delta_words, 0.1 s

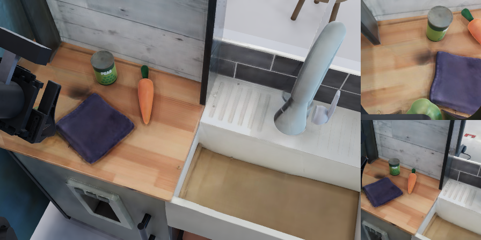R -253 599 349, 28 82 50, 88 -1 -48, 63. Camera 766, 0 86 51, 100 0 0

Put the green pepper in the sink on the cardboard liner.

R close 17
